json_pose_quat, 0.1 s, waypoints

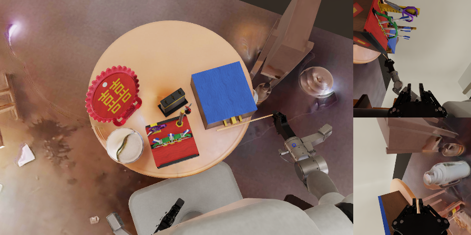R 288 -418 25, 86 -6 -50, -50 5 -87, 7. L 115 26 255, 58 -82 -1, 8 5 100, 20. Camera 141 28 1176, 22 -8 -97, -35 -94 0
{"right": {"position": [0.288, -0.418, 0.025], "rotation": [0.344, -0.586, 0.637, -0.364], "gripper": 0.007}, "left": {"position": [0.115, 0.026, 0.255], "rotation": [0.681, 0.665, 0.247, 0.181], "gripper": 0.020}}

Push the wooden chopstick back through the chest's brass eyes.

{"right": {"position": [0.283, -0.480, 0.039], "rotation": [0.339, -0.589, 0.635, -0.367], "gripper": 0.000}, "left": {"rotation": [0.680, 0.666, 0.248, 0.180]}}
